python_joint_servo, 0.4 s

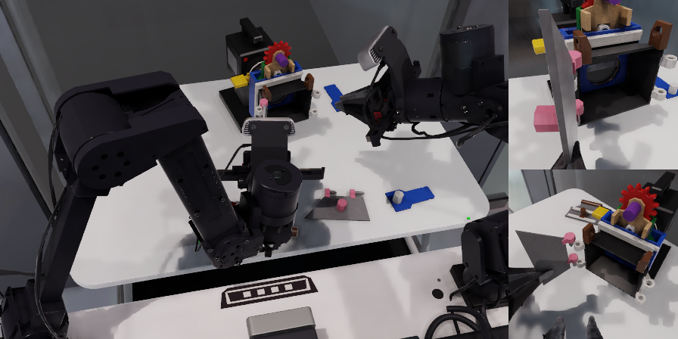R joints 11 44 27 -12 -34 -19, 249 -163 202, 60 66 -45, 74 -67 0, 12. L joints -72 120 42 69 -64 -5, 272 -43 113, 98 -15 -16, -16 -99 -2, 3. Camera -271 78 698, 64 -12 -76, -19 -98 0
right.servo_j([0.185, 0.771, 0.470, -0.212, -0.588, -0.334])
right.gripper.move(0.012)
left.servo_j([-1.249, 2.088, 0.726, 1.212, -1.121, -0.089])
left.gripper.move(0.003)

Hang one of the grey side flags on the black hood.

right.gripper.move(0.011)
left.servo_j([-1.242, 2.092, 0.732, 1.220, -1.123, -0.083])
left.gripper.move(0.000)
